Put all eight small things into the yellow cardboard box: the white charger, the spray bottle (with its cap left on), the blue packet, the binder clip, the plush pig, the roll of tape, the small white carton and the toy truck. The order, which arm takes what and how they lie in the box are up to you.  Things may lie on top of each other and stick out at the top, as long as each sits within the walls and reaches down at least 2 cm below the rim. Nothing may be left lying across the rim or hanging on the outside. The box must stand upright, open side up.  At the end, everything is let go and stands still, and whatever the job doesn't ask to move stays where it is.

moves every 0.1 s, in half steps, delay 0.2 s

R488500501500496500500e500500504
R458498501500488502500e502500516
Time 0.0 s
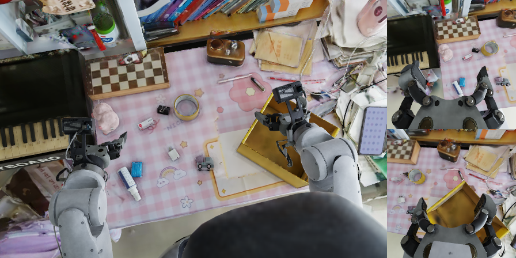C574 R554712327472561574594504533121e589704211 L434704305493560580600503507121e449699183

R416494498500474502500e504500535
R378492491500460500500e506500551
R351492480498450498500e508496567
R339498465497444496500e509492578
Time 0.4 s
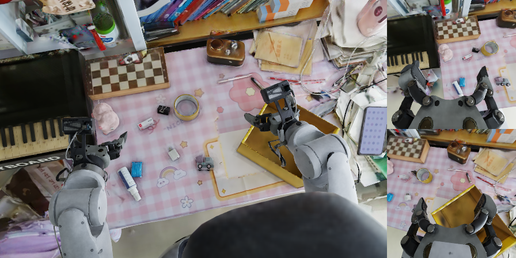C574 R542712326462561570589505544121e590703215 L434704305493560580600503507121e449699183

R341506449497440490500e512486586
R357522435498436484500e514480588
R380538423497436475500e515472590
R413556419496440469500e515466590
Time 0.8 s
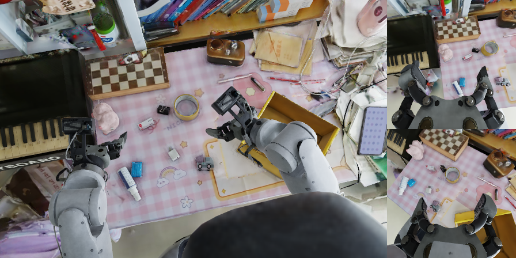C574 R507713315438565544560503580121e592701231 L434704305493560580600503507121e449699183

R447568423496442465500e518460587
R482578433494448463500e519456581
R512582449495458461500e518454573
R537580464497466461500e519456561
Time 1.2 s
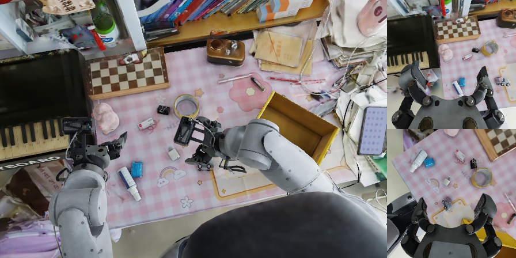C574 R494726298442580515523499597121e595694247 L434704305493560580600503507121e449699183

R549572476496472465500e518458551
R554560488498480469500e515464540
R547544498499486476500e511472529
R532526500498492486500e508482517
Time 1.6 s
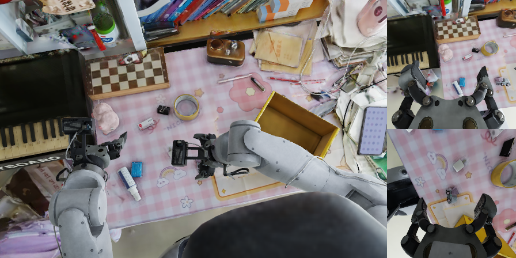C574 R500739291458591502504499600121e597687257 L434704305493560580600503507121e449699183

R516510504499498494500e505492509
R506502503
R502500500
hold
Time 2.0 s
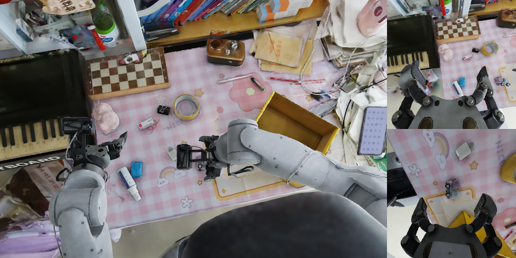C574 R505743291466594500499500600121e598684260 L434704305493560580600503507121e449699183

hold
R500508502500498500460
R500516504502498500460
R499544506502500500469
R498566500500500500488e494504499
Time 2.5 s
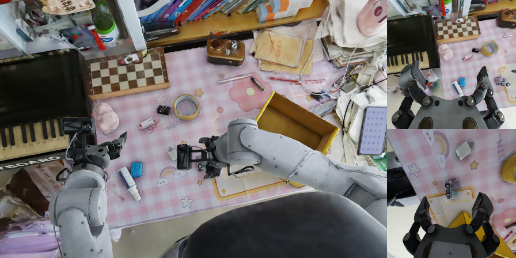C574 R506744292466594500499499600090e598684260 L434704305493560580600503507121e449699183

R501580494e490506497
R502556498
R500526498498500500460
R498508496498498500460
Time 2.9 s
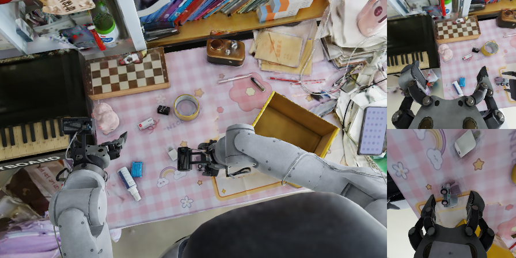C574 R505755292466594501499499600079e597685260 L434704305493560580600503507121e449699183

R498502498500498500460
R498502498500500500460
R498502498500500500460
R498502498500500500460
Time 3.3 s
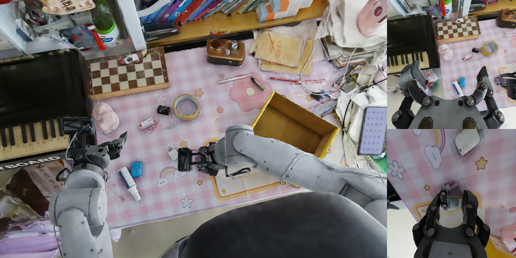C574 R505757292466594500499499600053e597685260 L434704305493560580600503507121e449699183

R498484498
R498466498
R498432502
R499412506
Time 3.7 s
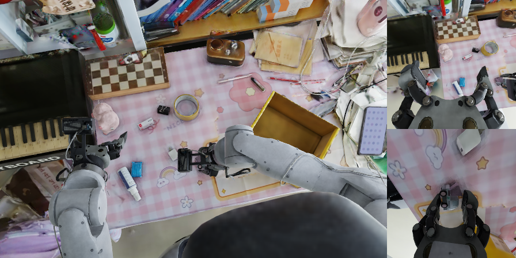C574 R505756291466594500499500600053e597685260 L434704305493560580600503507121e449699183

R497440506
R497478506
hold
hold
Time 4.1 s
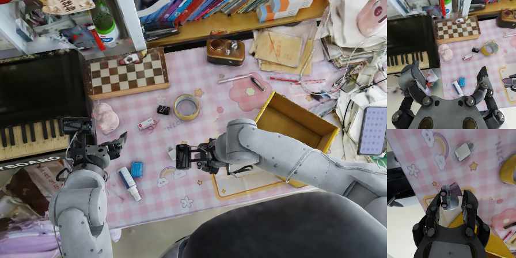C574 R505744292466594500499500600053e599682262 L434704305493560580600503507121e449699183

hold
R510472501498504500490
R516444502498506500490
R531426508500510502490
R549426508500512502490e558450517
R563442510498512500490e569442512
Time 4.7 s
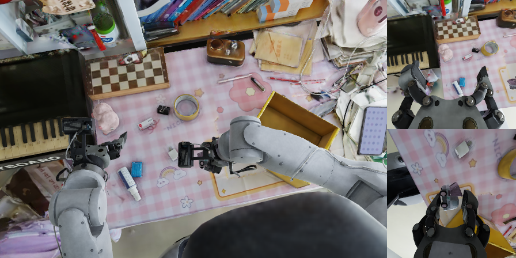C574 R508735291466594499503502600053e603679263 L434704305493560580600503507121e449699183

R569456514500512498490
R569470510500512500490
R570472506498512500490
R572478505498514500490e566448484
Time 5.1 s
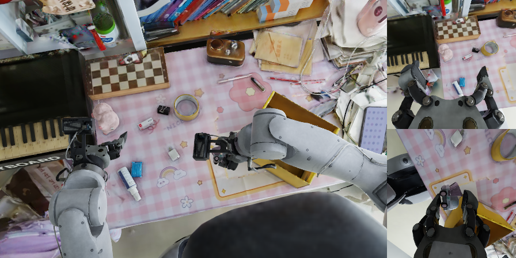C574 R520725292466594501511503599053e614671263 L434704305493560580600503507121e449699183

R572480505498514500490e565442482
R578482507498514498490
R575484509498514498490
R574486507498514500490
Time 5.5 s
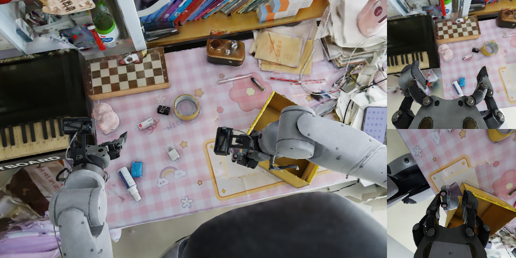C574 R532722292466594501519506598053e624664259 L434704305493560580600503507121e449699183

R574490505498514500490
R576494505496514500490
R574496503496514500490
R576500503498514500490e539450458
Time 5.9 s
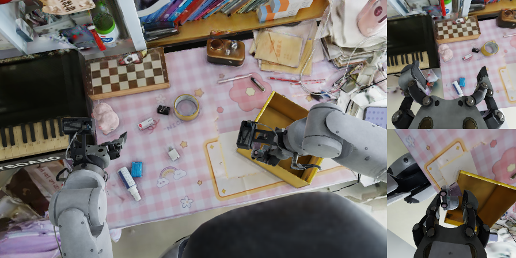C574 R548719294466594502529508595053e635655251 L434704305493560580600503507121e449699183

R576504503498514500490e535450458
R574518505496514498490
R568530504496514498490
R556548501496512498490
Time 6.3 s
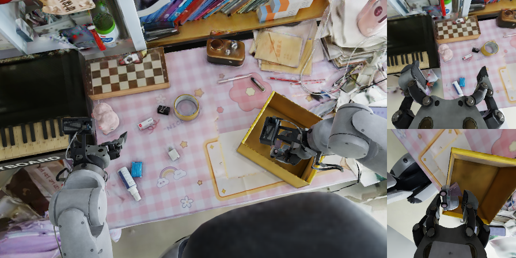C574 R560719294465594504537510592053e642648244 L434704305493560580600503507121e449699183

R548558500496510498490
R535568496496508500490
R529572495496508500490
R519574494496508500490
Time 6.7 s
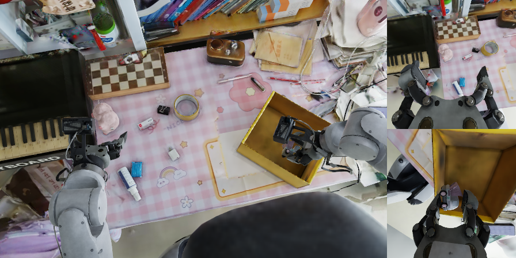C574 R571730295466594506545511589053e644646240 L434704305493560580600503507121e449699183

R511570495496506502490
R503546494
R500540496498502500490
R496538498
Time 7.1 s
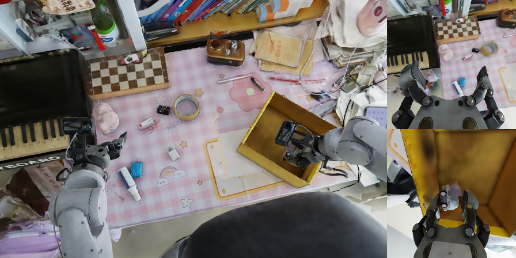C574 R574742295467594505549513586053e643649240 L434704305493560580600503507121e449699183

R498540496498502500490
R498534496
R498528498
R496522498498502502490
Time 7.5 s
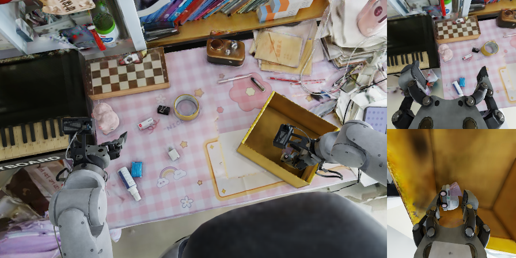C574 R574749295467594505550512586053e642651241 L434704305493560580600503507121e449699183

R496518498
R498518498
R498518498
R498518498
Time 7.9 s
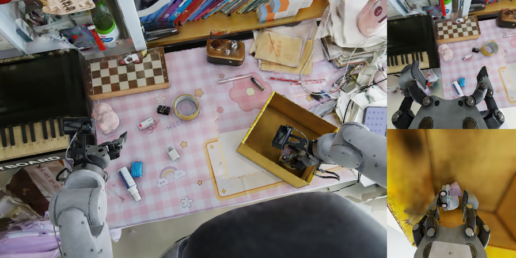C574 R574752295467594505550513585053e641653242 L434704305493560580600503507121e449699183

R496514498
R498508496500500500514
R498504498500500500514
R498502498500500500512
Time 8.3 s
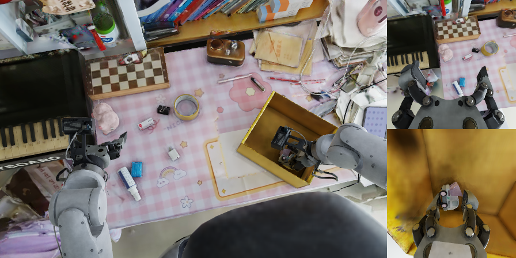C574 R574754295467594505551513585053e641654242 L434704305493560580600503507121e449699183

hold
hold
R496502498
R496502498
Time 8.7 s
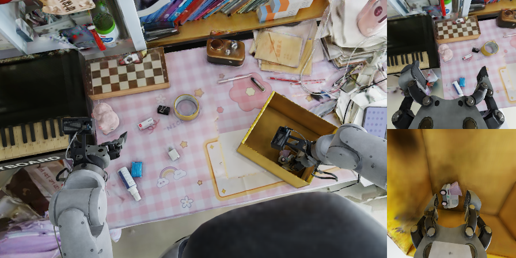C574 R574755295467594506551513585065e641653242 L434704305493560580600503507121e449699183

R496500498
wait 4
R500472498 L478494495
R500442498 L459488491
R501422508 L447488490
R501420510504502500500 L451490492
R499422510 L453496492
R501450508 L468496494
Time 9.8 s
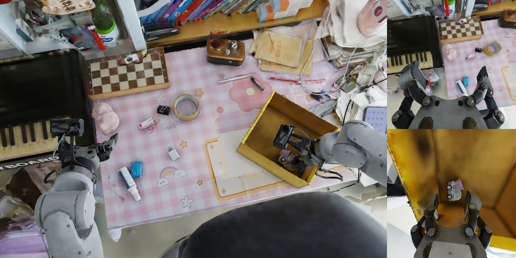C574 R573742294467594505551514585065e643649241 L426702303493560580600502507121e446699183

R486452512504504502500 L464496494
R473444511504506502500 L457496493
R468440514506504503500 L451498490
R458450515506506503500 L447496490
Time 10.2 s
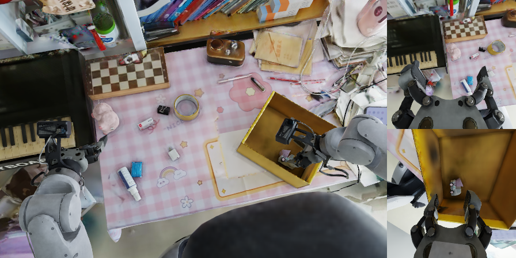C574 R571734295466594506553513584065e644646239 L420701302494560580600502506121e443698182

R446458518507508505500 L437496488
R429466518507506507507 L427496487
R429474518505506505507 L427496485
R425480517505506505508 L427496485
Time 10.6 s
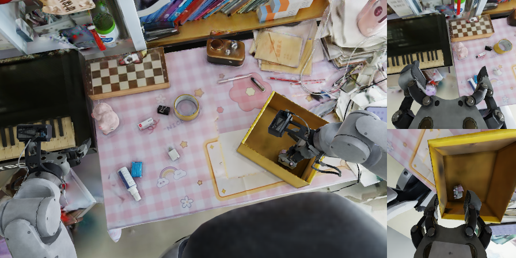C574 R563725298465593512557511581066e643647242 L409701299494560580600502506121e439697182

R423484519507506507505 L427496487
R434490514505504507506 L425496487
R446494512505502505500 L423496485
R454496513504504502500 L421496485
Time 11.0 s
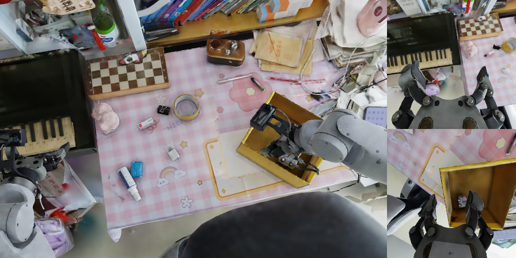C574 R549722301463591517561510578075e638654248 L395701296494560580600502506121e433695182

R467498508 L445496489
R454498511503504504505 L474498497
R442500517505506505505 L496498502
R425500517505506505505
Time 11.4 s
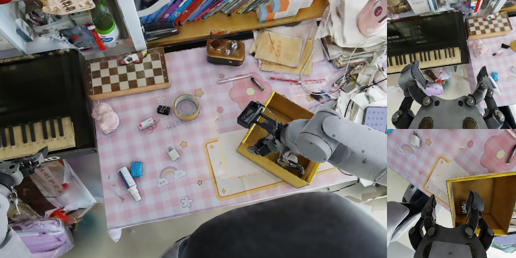C574 R540721303462590521564509576079e632659254 L383701294493560580600503507121e428692182

R423500517505508505500
R424500515505506505500
R426502515505506505500
R425504517505506505500
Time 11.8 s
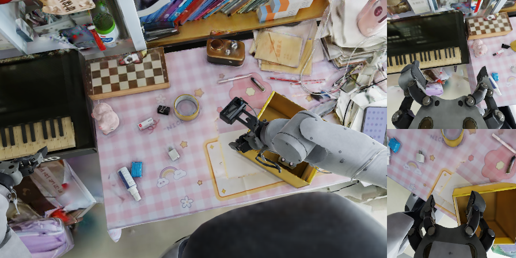C574 R528722306461588526568508573083e624664259 L383701294493560580600502507121e427692182

R426504515505506507500
R425504517505508507500
R425506517505508505500
R426506515505506505500
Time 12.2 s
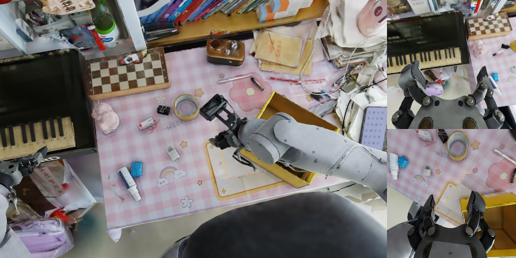C574 R513723310460586532572508569083e612670265 L383700294493560580600503507121e427692182

R426506515505506505500
R427506518505508505500
R425508517505508505500
R426510515505506505500
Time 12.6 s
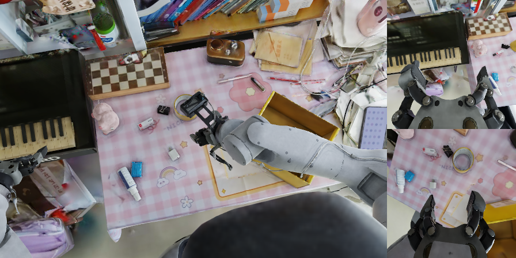C574 R500724313460584537575507566083e601674268 L383700294493560580600503507121e427692182

R426510515505506505500e428526497
R428510516505508505500e426526493
R426514511503508504500
R428516512503508504500
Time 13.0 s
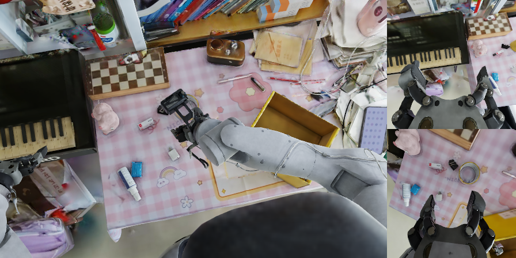C574 R487726317460581543578506562083e588678269 L383700294493560580600503507121e427692182

R428518514505508505500
R430522514505508505500
R430524510503506504500
R434528510504506502500
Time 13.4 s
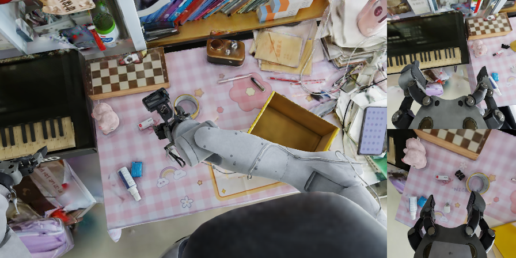C574 R473729320460578549582507557083e574680268 L383700294493560580600503507121e427692182

R438530511504508502500e423512467
R459520505e447512472
R470526496500504504500
R477530503
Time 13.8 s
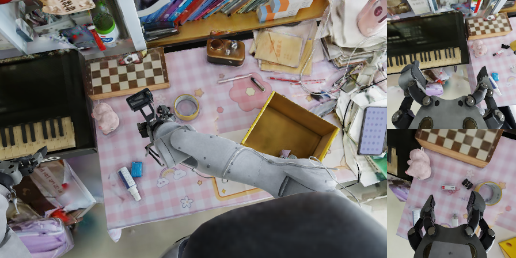C574 R461734323461575553584506553083e561682264 L383700294493560580600503507121e427692182

R482534502
R484526502500502500500
R486520502502504502500
R488518501
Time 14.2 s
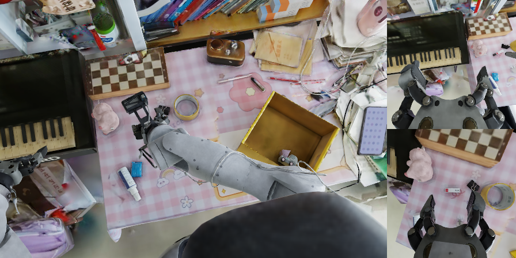C574 R457740324461574554585507552083e555683260 L383700294493560580600503507121e427692182

R492516501
R492512501
R492512501
R492512501500502500500
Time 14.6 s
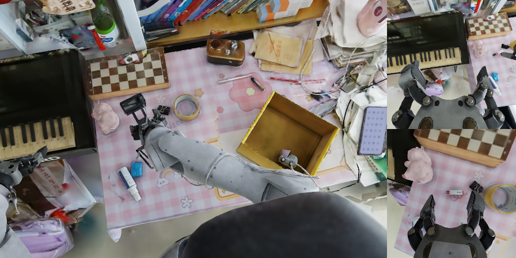C574 R455743324461573555586507551083e551683258 L383700294493560580600503507121e427692182

R494510501
R496506500
hold
hold
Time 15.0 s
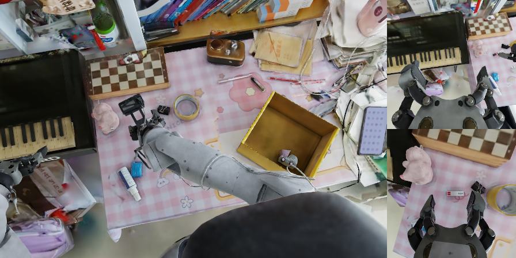C574 R453745324461573556586507550083e549682257 L383700294493560580600503507121e427692182

hold
R500530502
R500560502502500502500
R504580498
R505556495
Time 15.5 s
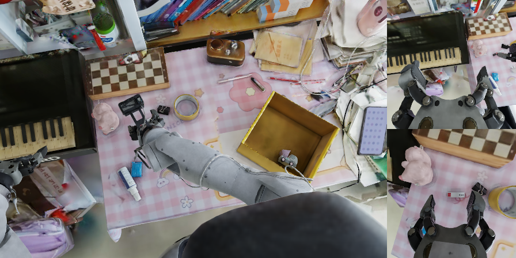C574 R453748325460572557586507551083e547682256 L383700294493560580600503507120e427692182

R502522496498502498460
R498502500500500500460
R498498502500500500460
R500498502500500500460
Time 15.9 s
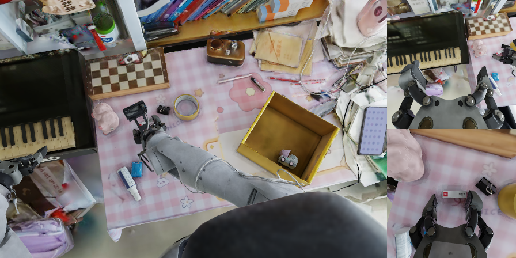C574 R453757324461573556586507550055e543682253 L383700294493560580600503507120e427692182

R500498502502500500460
R500498502502500500460
R500480502
R502462502
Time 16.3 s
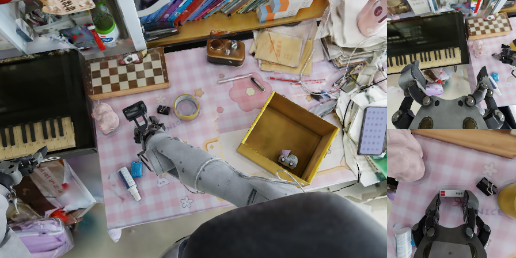C574 R453757324461573556586507550055e544682254 L383700294493560580600503507120e427692182

R502432504
R503414506
R499438508
R499474508
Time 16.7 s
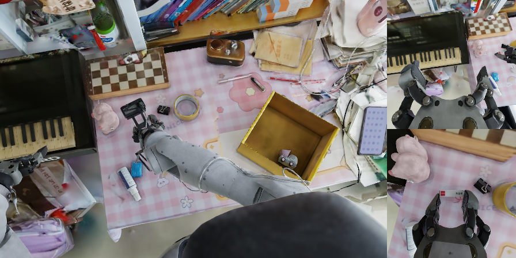C574 R453748324461573556586508550055e547683255 L383700294493560580600503507120e427692182

R505500505
R503500504
R504500502
R504500502
R504498502
R503498504
R503500504
R502500502
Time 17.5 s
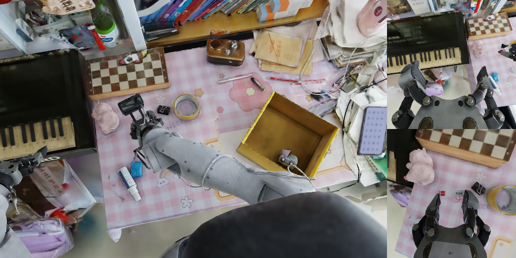C574 R453743324460572556586508550055e550683258 L383700294493560580600503507120e427692182

R502500502
R502498502
R502498502
R512472501500498498490
R520444500498496498490
R538430503500492500490
R556434503502490500490
R570452502500492498490
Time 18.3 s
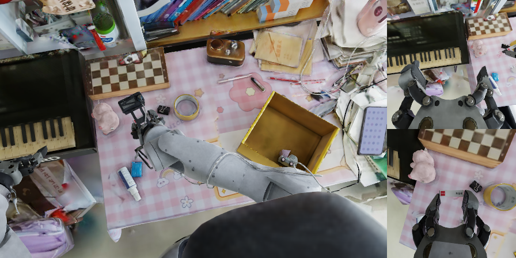C574 R456735323459574553584508553055e556683261 L383700294493560580600503507120e427692182

R572462501500492498490
R573470497500492498490
R575474497500490498490e578506501
R575476497498490498490e577506497
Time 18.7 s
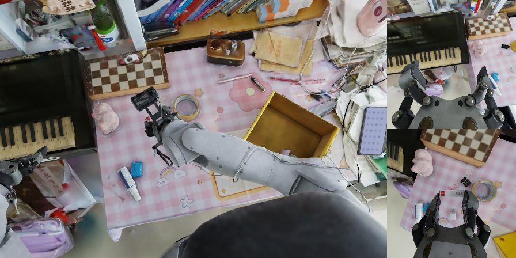C574 R467728321457575550581508558055e570683265 L383700294493560580600503507120e427692182

R577480495498492498490
R577484493498492498490
R579486493498492498490
R579488495498492498490
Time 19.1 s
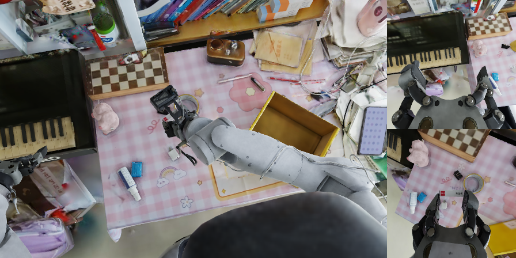C574 R481723320454576546577508564055e584683265 L383700294493560580600503507120e427692182

R579488495498492498490
R579488493498492498490
R579490493498490498490
R579492493498490496490
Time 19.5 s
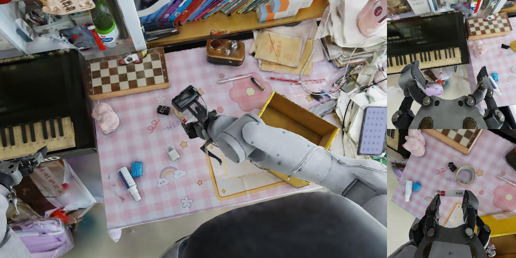C574 R495720318451577541572509569055e598681263 L383700294493560580600503507120e427692182

R581494494498492496490
R581494494498492498490
R581494494498492498490
R581496494498492496490
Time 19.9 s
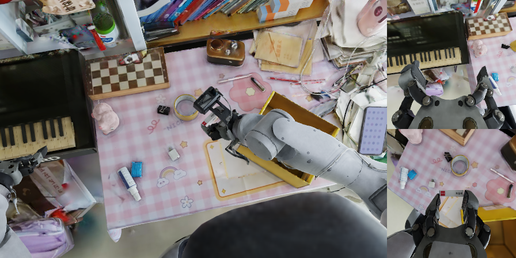C574 R511718315449578535566510575055e613676259 L383700294493560580600503507120e427692182

R581498494498492496490
R581500494498492496490
R581500494498492496490
R579506493498492498490
